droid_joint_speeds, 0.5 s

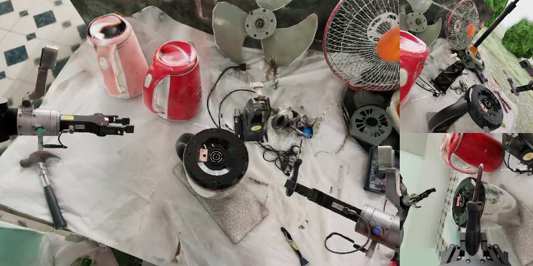R joints 84 94 -116 -120 122 24 21, 331 -169 270, 39 84 -37, 18 -46 -87, 24. L joints 3 69 3 -100 -77 45 -46, 399 227 289, 32 -87 -38, -59 -50 63, 47. Camera 129 1 901, 42 8 -91, 18 -98 0

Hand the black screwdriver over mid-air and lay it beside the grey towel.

[-0.10, -0.44, -0.07, 0.13, -0.02, -0.39, 0.36, 1.00, -0.22, -0.30, 0.22, -0.01, -0.17, 0.14, 0.02, 0.36]
